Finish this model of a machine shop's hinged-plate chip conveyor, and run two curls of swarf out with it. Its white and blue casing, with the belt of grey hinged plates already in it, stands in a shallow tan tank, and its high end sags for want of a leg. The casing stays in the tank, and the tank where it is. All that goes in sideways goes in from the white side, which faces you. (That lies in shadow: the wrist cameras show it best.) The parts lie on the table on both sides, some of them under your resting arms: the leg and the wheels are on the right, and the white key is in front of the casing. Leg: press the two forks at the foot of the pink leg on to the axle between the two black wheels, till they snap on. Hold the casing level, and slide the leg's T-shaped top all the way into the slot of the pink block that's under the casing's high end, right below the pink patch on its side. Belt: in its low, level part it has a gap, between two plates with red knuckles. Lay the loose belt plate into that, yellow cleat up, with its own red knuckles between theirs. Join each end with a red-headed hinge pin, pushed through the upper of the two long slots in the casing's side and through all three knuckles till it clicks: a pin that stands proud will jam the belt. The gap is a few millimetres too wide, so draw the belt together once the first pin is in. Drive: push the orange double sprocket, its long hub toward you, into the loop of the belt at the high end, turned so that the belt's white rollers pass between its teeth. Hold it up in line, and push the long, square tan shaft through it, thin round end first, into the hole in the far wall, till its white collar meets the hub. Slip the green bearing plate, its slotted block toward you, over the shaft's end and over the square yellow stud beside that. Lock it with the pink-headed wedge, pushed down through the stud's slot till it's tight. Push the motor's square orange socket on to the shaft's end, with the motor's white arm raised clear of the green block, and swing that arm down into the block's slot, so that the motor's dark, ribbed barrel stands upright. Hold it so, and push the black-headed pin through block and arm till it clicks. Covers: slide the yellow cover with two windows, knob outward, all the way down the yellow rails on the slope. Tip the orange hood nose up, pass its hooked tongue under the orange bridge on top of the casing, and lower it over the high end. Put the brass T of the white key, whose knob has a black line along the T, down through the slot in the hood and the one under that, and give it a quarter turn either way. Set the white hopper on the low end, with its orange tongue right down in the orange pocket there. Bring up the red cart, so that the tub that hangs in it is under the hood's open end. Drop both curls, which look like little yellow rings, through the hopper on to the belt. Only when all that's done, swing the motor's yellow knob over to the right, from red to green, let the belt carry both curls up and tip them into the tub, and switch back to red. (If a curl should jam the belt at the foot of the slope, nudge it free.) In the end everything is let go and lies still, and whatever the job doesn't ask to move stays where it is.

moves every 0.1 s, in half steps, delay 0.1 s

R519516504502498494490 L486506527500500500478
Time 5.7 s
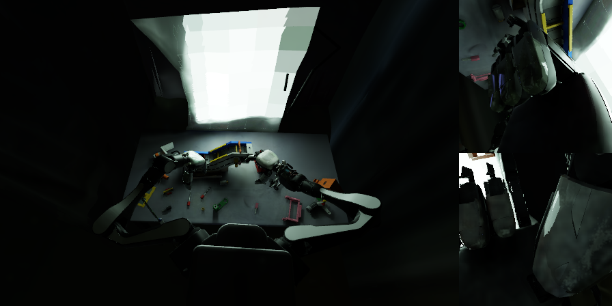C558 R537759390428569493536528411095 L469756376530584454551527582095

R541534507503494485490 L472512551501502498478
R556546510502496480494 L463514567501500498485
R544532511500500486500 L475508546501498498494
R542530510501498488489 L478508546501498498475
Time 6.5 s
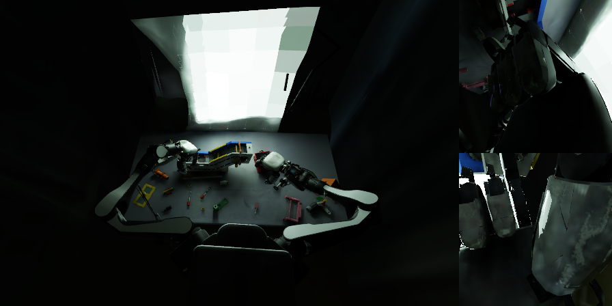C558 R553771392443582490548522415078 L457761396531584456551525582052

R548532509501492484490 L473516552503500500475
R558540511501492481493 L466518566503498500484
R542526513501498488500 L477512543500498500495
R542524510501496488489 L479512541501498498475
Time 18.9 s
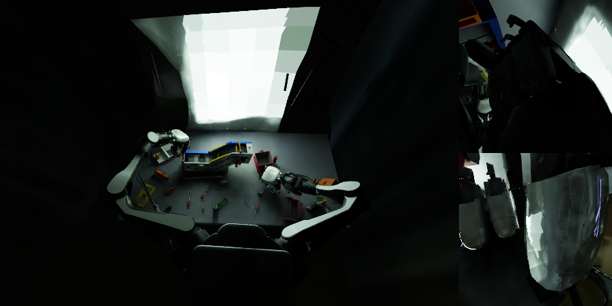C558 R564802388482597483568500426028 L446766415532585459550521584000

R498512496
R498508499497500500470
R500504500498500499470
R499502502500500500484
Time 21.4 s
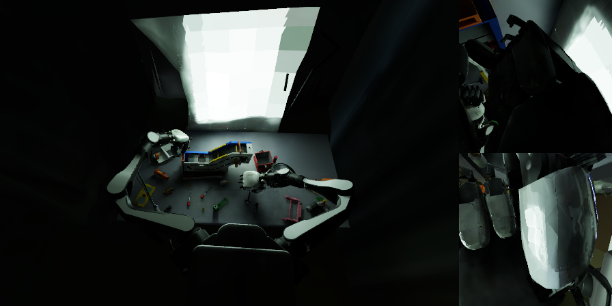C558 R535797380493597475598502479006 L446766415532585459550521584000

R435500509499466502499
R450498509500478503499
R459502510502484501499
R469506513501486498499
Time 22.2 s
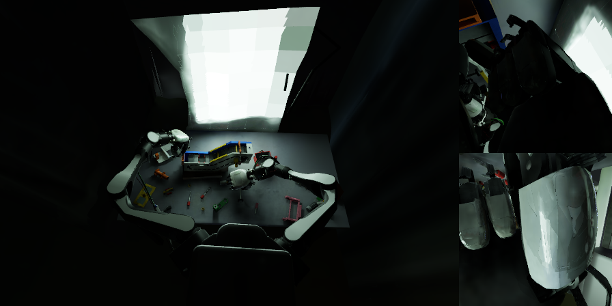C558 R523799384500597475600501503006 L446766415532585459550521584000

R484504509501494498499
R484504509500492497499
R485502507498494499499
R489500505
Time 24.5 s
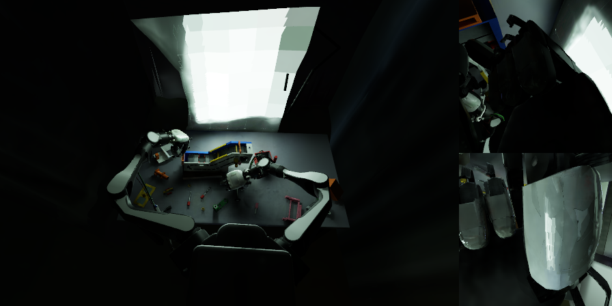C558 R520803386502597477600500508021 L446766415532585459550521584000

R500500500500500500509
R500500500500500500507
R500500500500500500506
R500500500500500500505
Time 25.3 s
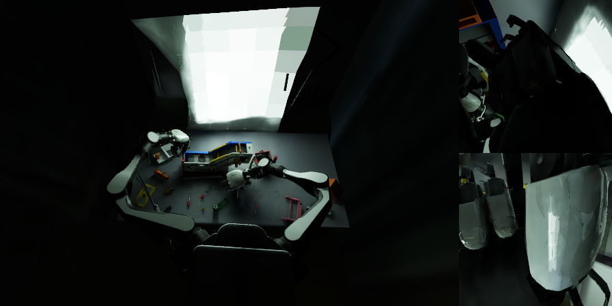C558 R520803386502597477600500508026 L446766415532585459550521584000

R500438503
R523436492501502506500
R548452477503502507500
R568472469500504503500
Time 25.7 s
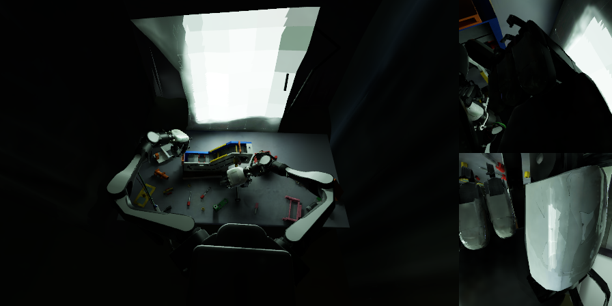C558 R522793384500598479600501508026 L446766415532585459550521584000

R577488471500506503500
R581496471500508503500
R588504469499508502500
R561504479
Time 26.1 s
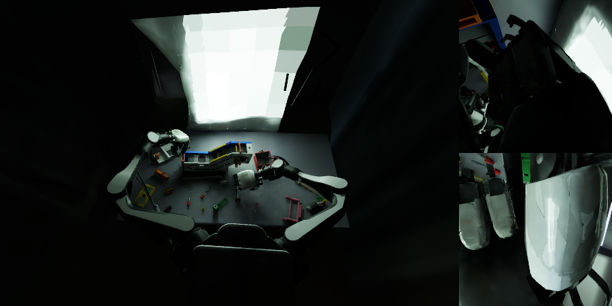C558 R535792379496598481600505505026 L446766415532585459550521584000

R562504477498506496500
R565504473500506500500
R577504466499506502500
R560506476498506499500
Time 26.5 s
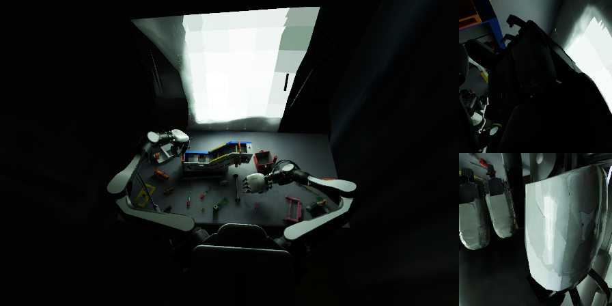C558 R545793376494598482600506502026 L446766415532585459550521584000

R560504476500506497500
R562502470500506500500
R576502461498508499500
R558504472498506496500
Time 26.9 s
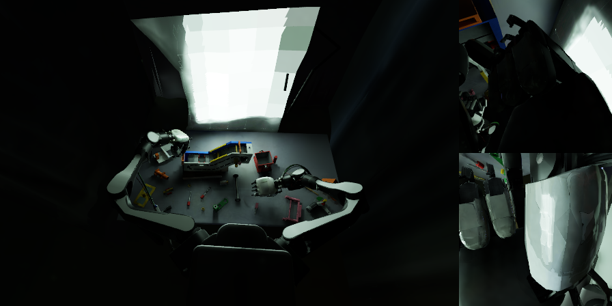C558 R556793372492598484600508497026 L446766415532585459550521584000

R559502471498506496500
R562498470500506500500
R577500459498508496500
R558502470497506493500
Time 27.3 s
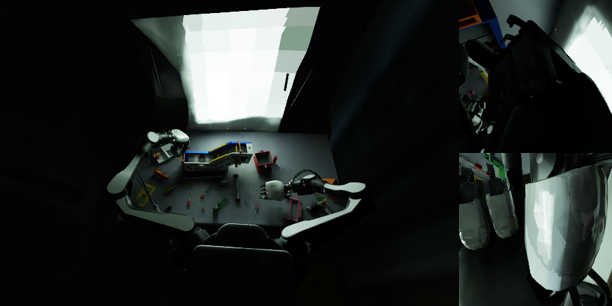C558 R567793367491599486599508493026 L446766415532585459550521584000

R556500468496506495500
R559496468501506498500
R576498458500508497500
R556502466496506495500
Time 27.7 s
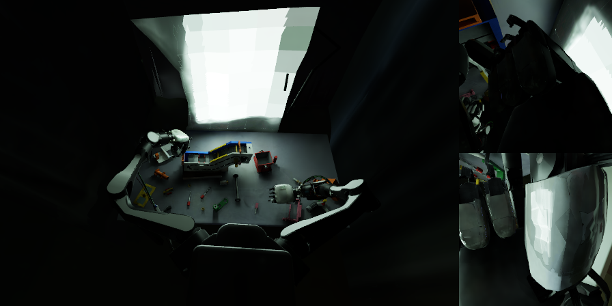C558 R577792363491599489599508488026 L446766415532585459550521584000

R555502463495504494500
R560498466501506496500
R569500458499508494500
R554502465495506494500
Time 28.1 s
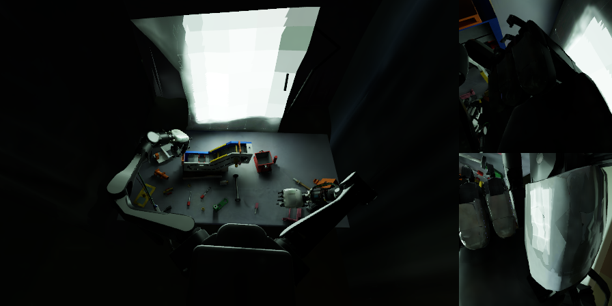C558 R587792358492599491599506484026 L446766415532585459550521584000

R545506468495504494500
R536504476500504497500
R534506475498504499500
R527508475497504498500
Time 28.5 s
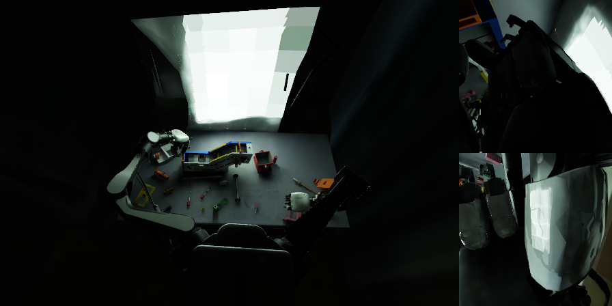C558 R594793354495600492598504481026 L446766415532585459550521584000

R522506479
R516504484498504499500
R515504489
R514504488
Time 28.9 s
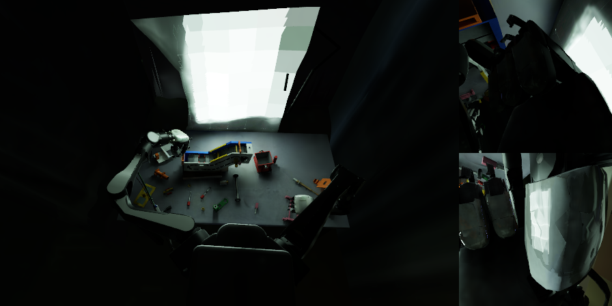C558 R598794352496600492598502479026 L446766415532585459550521584000

R514504488500502500500
R511502491
R507502490
R502502494
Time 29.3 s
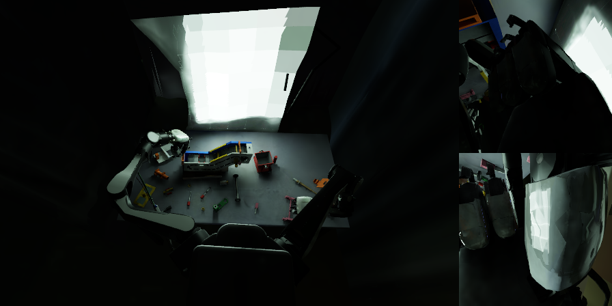C558 R600794350496600492598502478026 L446766415532585459550521584000

hold
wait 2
R499514502
R499526502
R497530500
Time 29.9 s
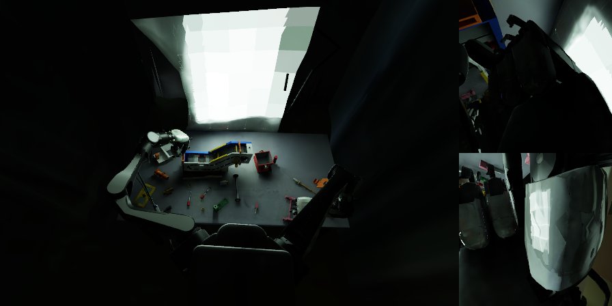C558 R601796350496600492598502478026 L446766415532585459550521584000

R496526499
R496520499
R497518500
R498518499
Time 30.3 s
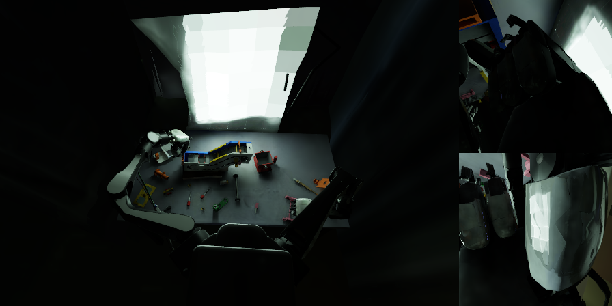C558 R600800350496600492597502478027 L446766415532585459550521584000

R498518499
R498518499
R498512499
R498506499500500500472
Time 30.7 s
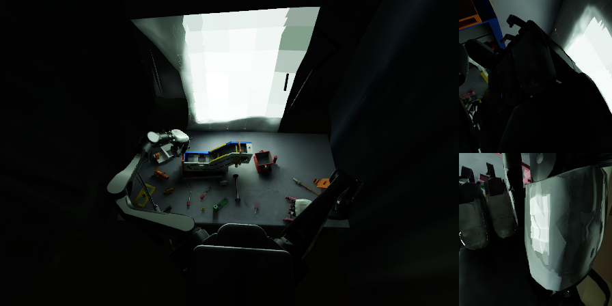C558 R600802350496600492598502478027 L446766415532585459550521584000

R498504499500502500472
R498502499499500502485
R498502499499500502488
R498502499500500500488
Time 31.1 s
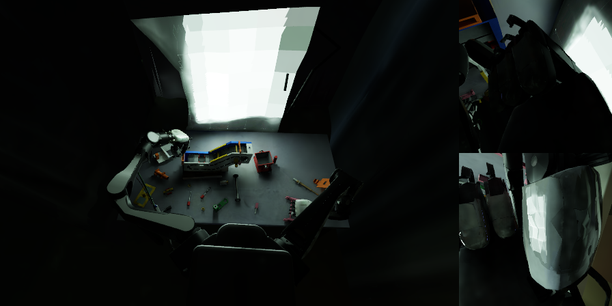C558 R600803350495600492598503478016 L446766415532585459550521584000

R498502499500500500488
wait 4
R489486502500510500490
R478472504500518500490
R471474507500528500490
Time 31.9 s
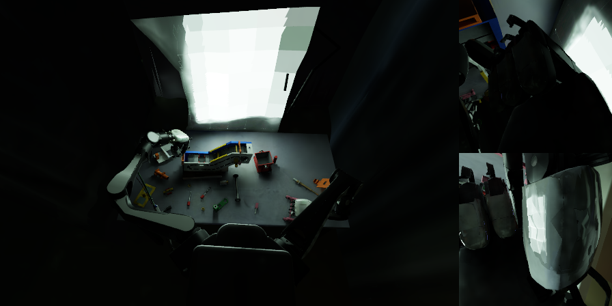C558 R599802351496600492596502471016 L446766415532585459550521584000

R468480512502532501490
R468488512502534501490
R465490508499534502490
R464490506499536502490
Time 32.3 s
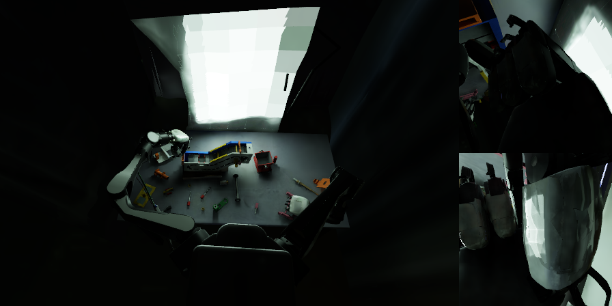C558 R594801353495600493585501448016 L446766415532585459550521584000

R463490508500536503490
R462490510500534503490
R462492510502534504490
R462492510502536504490
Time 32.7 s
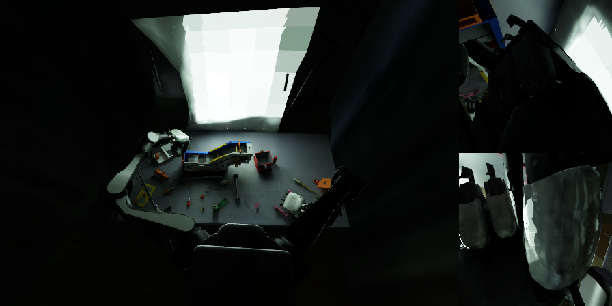C558 R589800355494600496569501427016 L446766415532585459550521584000

R460494509502536504490
R457496509501534506490
R455496508501534506490
R459496510501532506490
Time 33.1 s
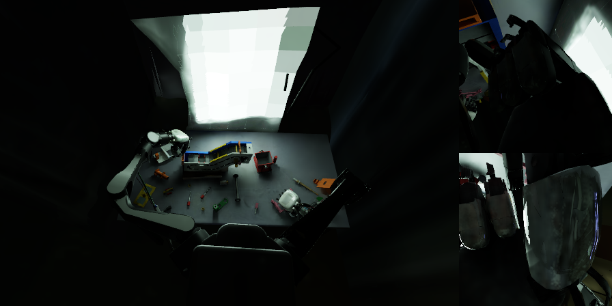C558 R585801357494600498547501412016 L446766415532585459550521584000

R459496510501528506490
R464496509504522505490
R473500508504514505490
R481506506502508504490
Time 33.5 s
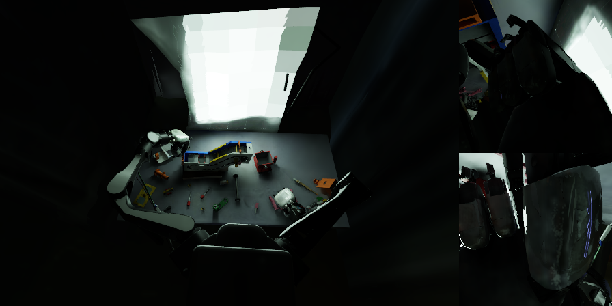C558 R579801358492600499532502405016 L446766415532585459550521584000

R488508506503508502490
R491510509503508502490
R494506508503506502490
R498500506
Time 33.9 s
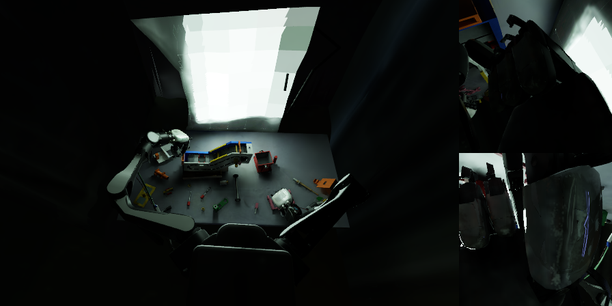C558 R577803359491600500527503404016 L446766415532585459550521584000

hold
hold
hold
R502500501500500500521
R502500501500500500521
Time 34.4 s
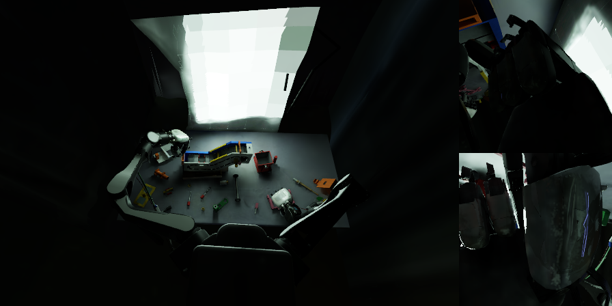C558 R577803359491600501527503404016 L446766415532585459550521584000

R502500501500500500513
R502500501500500500510
R501470498499500502508
R502438497498500506506
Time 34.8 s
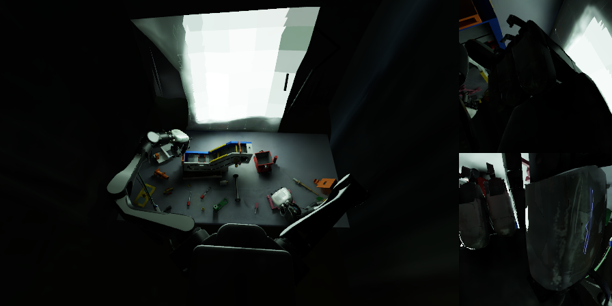C558 R577802359489599500527503404026 L446766415532585459550521584000

R506434502499500516506
R514442512503502524505
R524468512500502524505
R530486513496500524500
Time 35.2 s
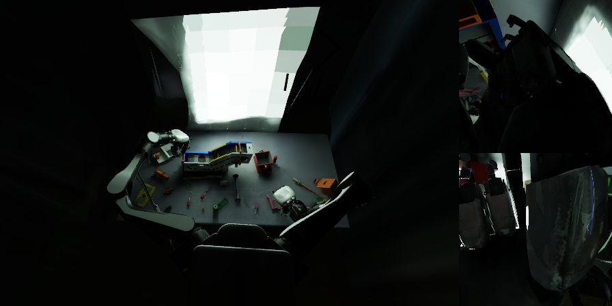C558 R574793357468595495525504403027 L446766415532585459550521584000

R530496516496500524500
R527498517497498525500
R523500516496498527500
R522504513495498528500
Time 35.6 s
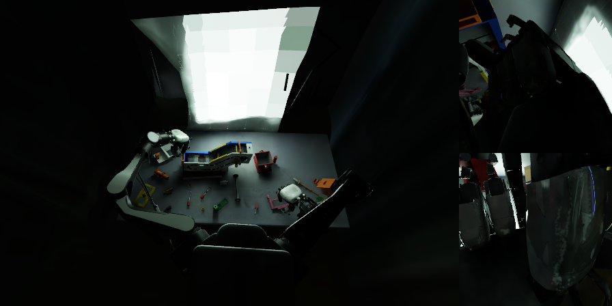C558 R576792359448585489525503403027 L446766415532585459550521584000

R521506512495496528500
R519506511495496528500
R518512510494496525500
R516516509496496524500
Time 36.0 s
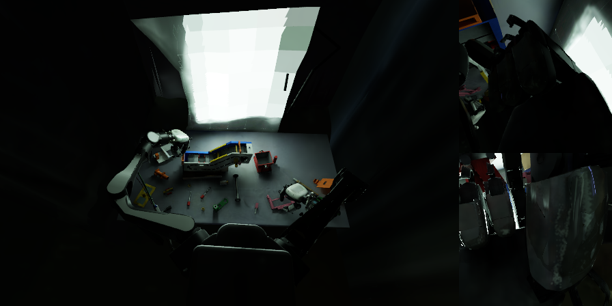C558 R579793360431571483525502403027 L446766415532585459550521584000

R513516506496496519500
R507510505500498510500
R502504501
hold
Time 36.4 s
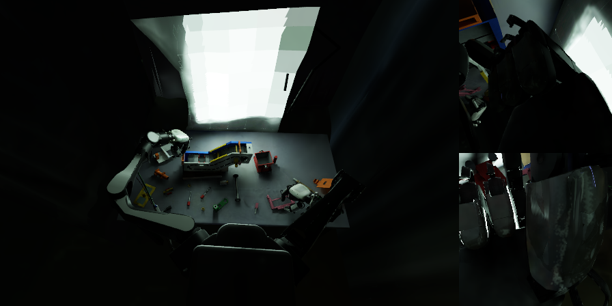C558 R580795361426564481526502403027 L446766415532585459550521584000

R499496502
R500494503
R500494503
R500496503
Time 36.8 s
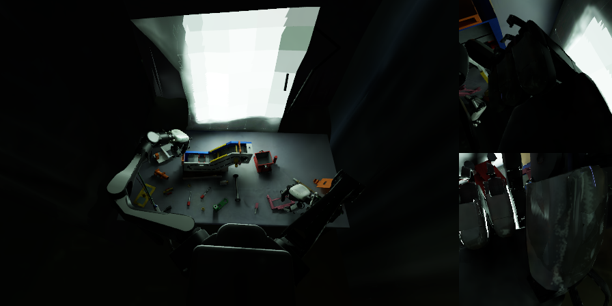C558 R580795361425564481526502403027 L446766415532585459550521584000

hold
hold
R501512498
R502524497
R502530494500498500500
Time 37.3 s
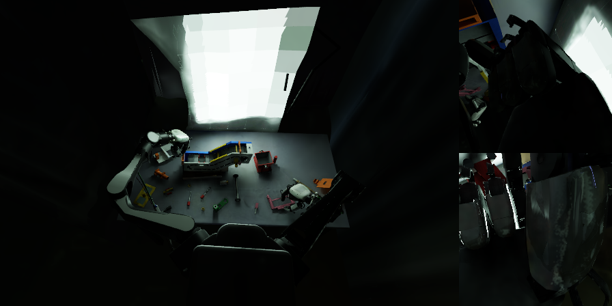C558 R580796361426564482527504404027 L446766415532585459550521584000

R500528493
R499524494
R499522494
R499520494
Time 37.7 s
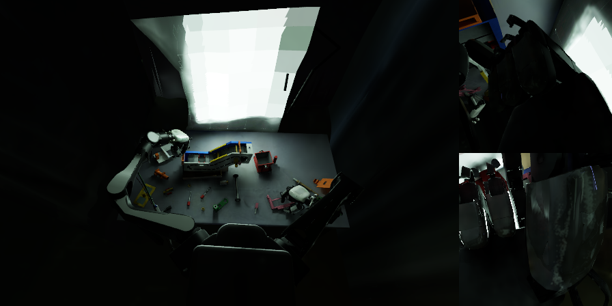C558 R581800360426564481527504404028 L446766415532585459550521584000

R499520494
R500528493
R501528496497502498471
R499528494496502495471
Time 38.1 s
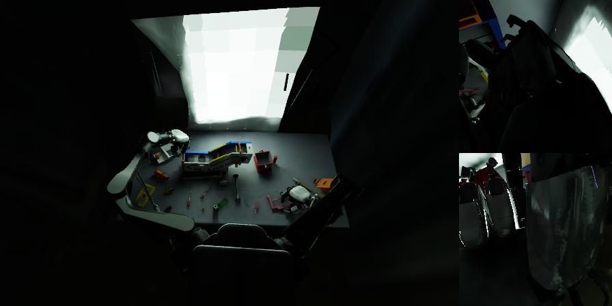C558 R581799360424562480529505404019 L446766415532585459550521584000

R501528496496502495484
R501528496496502495500
R501528496496502495500
R501528496499502494500
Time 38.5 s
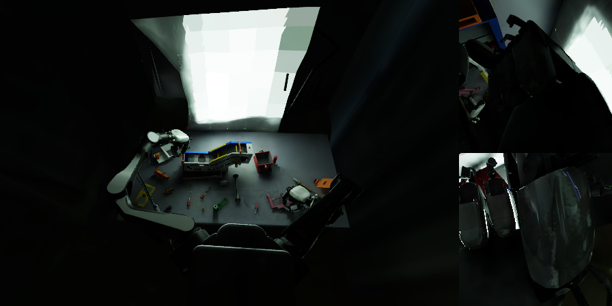C558 R581799360424562480529504404000 L446766415532585459550521584000

R501528496499502494500
R501528496497504493500
R501528496497504493500
R499528494499502494500
R501528496498502496500
R501528496496504495500
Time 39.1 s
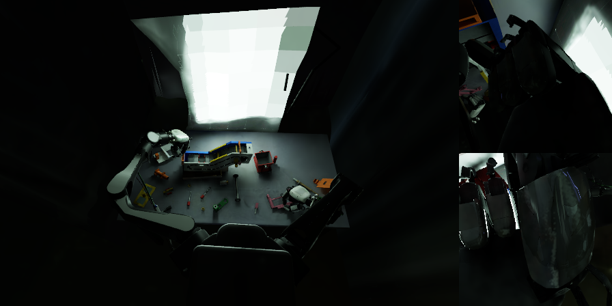C558 R581799360424562480529505404000 L446766415532585459550521584000

R501528496497504493500
R501528496497502493500
R501528496496502495500
R501528496496504495500
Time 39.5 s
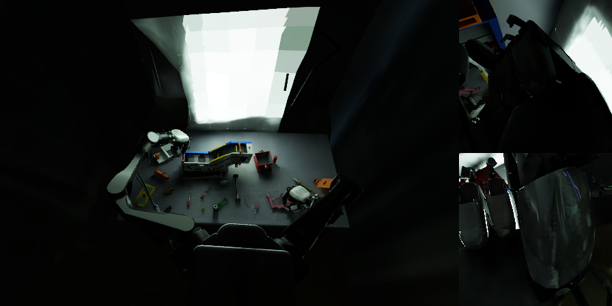C558 R581799360424562480529505404000 L446766415532585459550521584000

R501528496497504493500
R501528496497504493500
R501528496496504495500
R501528496496504495500
R501528496496504495534
R501528496496502495534
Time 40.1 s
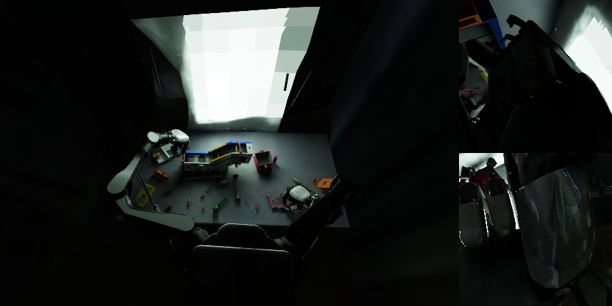C558 R581799360424562480529505404004 L446766415532585459550521584000

R497498500496502495528
R494470505498504496517
R493442507498502496511
R492420514501500498507
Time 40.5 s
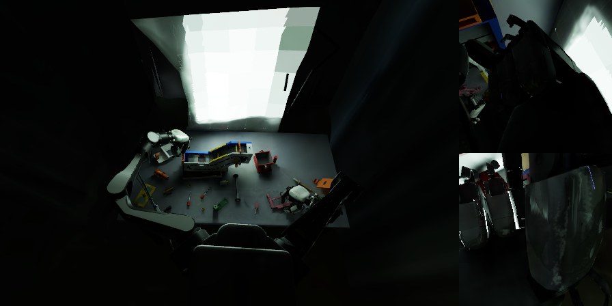C558 R580796360426564480528502404026 L446766415532585459550521584000

R498444513503500500506
R501474508503500500505
R500494500500500500505
R497500498
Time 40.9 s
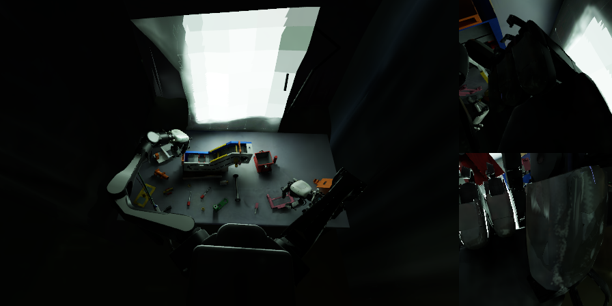C558 R580789362426565481528504404027 L446766415532585459550521584000

hold
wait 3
R503524500
R504544498
R502542497
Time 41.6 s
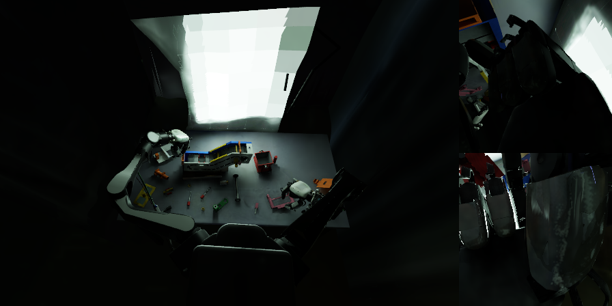C558 R580791362426564480528503404028 L446766415532585459550521584000

R500538497
R501534498
R504532501
R503526500
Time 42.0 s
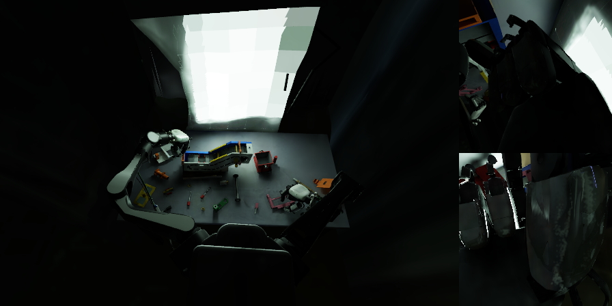C558 R580798361426564480528502404028 L446766415532585459550521584000

R503522500
R502518501
R502518501
R503524500
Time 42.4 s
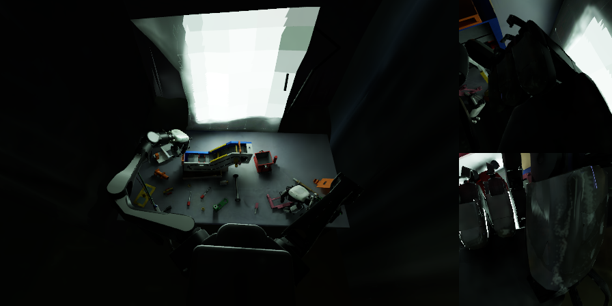C558 R580800361425563480528503404028 L446766415532585459550521584000

R503530500
R503530500
R503530500500502493470
R503532500500502493470
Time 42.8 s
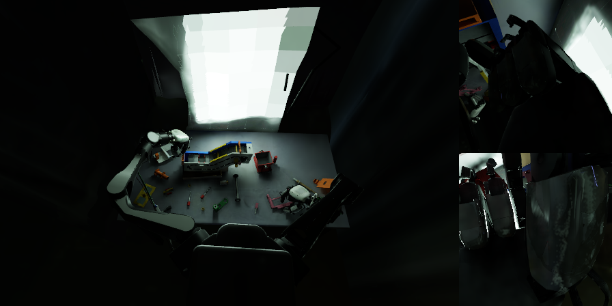C558 R580799361424561479529504404020 L446766415532585459550521584000

R503532500500502493484
R503530500500502493500
R504534501500504490500
R503530500500504493500
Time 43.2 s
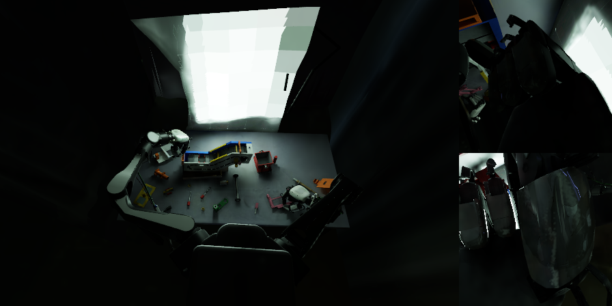C558 R580799360424561479530504405000 L446766415532585459550521584000

R503530500500504493500
R503530500500504493500
R503530500500504493500
R503530500500504493500
R503530500500504493500
R503530500500504493500
R503530500500504493500
R503530500500504493500
R503530500500504493500
R503530500500504493500
R503530500500504493500
R503530500499504492500
R503530500499504492500
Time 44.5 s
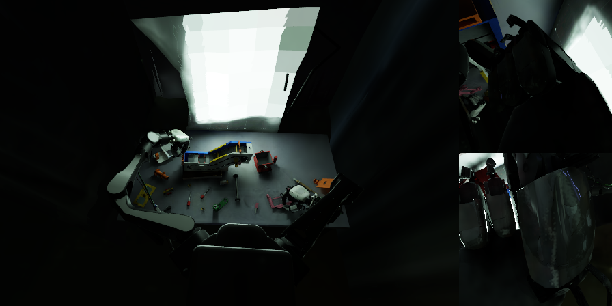C558 R580799360424562479530504405000 L446766415532585459550521584000

R503530500499504494500
R503530500499504494500
R503530500499504494500
R503530500499504494534
R503530500499504494534
R501500506499504494528
